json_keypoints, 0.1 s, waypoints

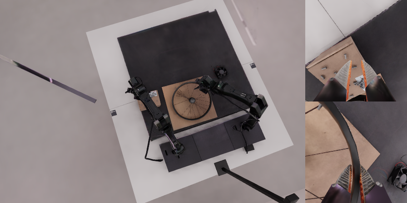R 412 -66 105, 40 1 -92, 60 -75 26, 14. L 495 422 131, 15 2 -99, 83 -55 11, 18. Camera 196 416 1303, 18 -6 -98, -33 -94 0
{"right": {"points": [363.9, -66.7, 215.1, 401.9, -53.1, 100.8, 422.4, -78.7, 109.6]}, "left": {"points": [477.8, 419.2, 250.1, 511.1, 411.5, 133.6, 479.6, 432.2, 129.4]}}

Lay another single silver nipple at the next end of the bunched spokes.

{"right": {"points": [365.2, -65.1, 216.4, 404.1, -52.8, 102.5, 421.8, -75.0, 110.0]}, "left": {"points": [464.0, 428.2, 264.7, 497.6, 423.2, 148.0, 464.3, 442.6, 144.0]}}
